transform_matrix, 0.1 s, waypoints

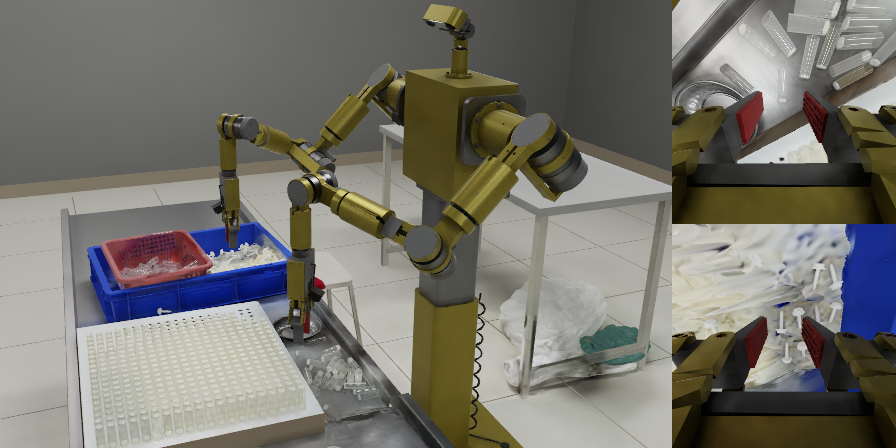R 544 -331 104, 1 0 -100, -2 -100 0, 39. L 497 213 63, 1 0 -100, 55 84 0, 45. Camera 941 1679 894, -32 -88 -34, -94 34 0
right matrix: 1.000 -0.018 0.012 0.544 -0.018 -1.000 0.003 -0.331 0.012 -0.004 -1.000 0.104; gripper: 0.039
left matrix: -0.837 0.547 0.005 0.497 0.547 0.837 -0.003 0.213 -0.006 0.001 -1.000 0.063; gripper: 0.045

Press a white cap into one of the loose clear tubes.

right matrix: 1.000 -0.027 0.009 0.544 -0.027 -1.000 0.001 -0.330 0.009 -0.001 -1.000 0.100; gripper: 0.015
left matrix: -0.835 0.550 -0.004 0.495 0.550 0.835 0.003 0.213 0.005 0.000 -1.000 0.059; gripper: 0.031
